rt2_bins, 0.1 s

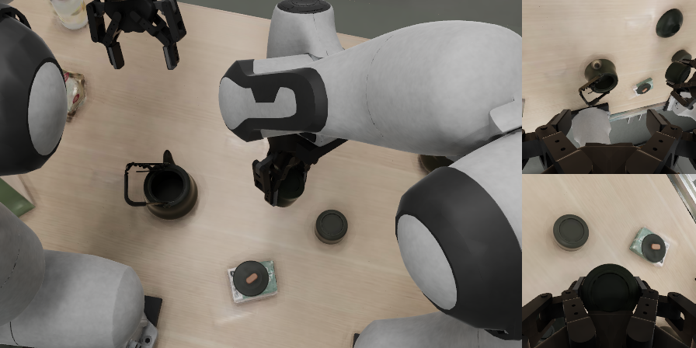R 263 -13 102, -46 -4 -89, -70 62 34, 54. L 377 227 239, -58 -23 -78, -1 -96 28, 85. Camera -57 -27 1050, 33 6 -94, 17 -99 0

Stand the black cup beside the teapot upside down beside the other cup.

0 124 129 122 116 122 125 214 127 134 128 138 118 130 1
